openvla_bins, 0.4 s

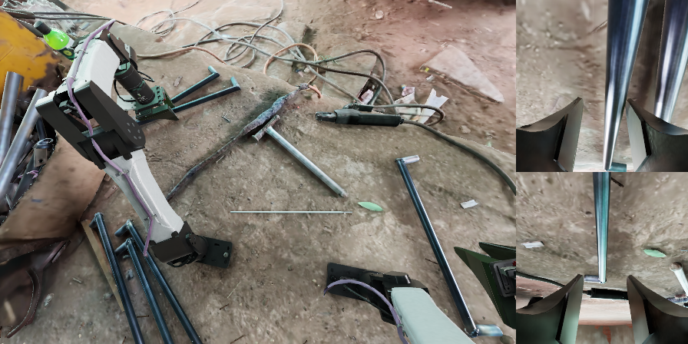R 430 159 356, 6 11 99, -98 19 4, 46. L -306 -210 648, 10 38 92, -34 -86 39, 45. Camera 551, -11 -30 -95

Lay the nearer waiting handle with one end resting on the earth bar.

128 128 128 128 128 128 134 129 129 130 127 129 127 136
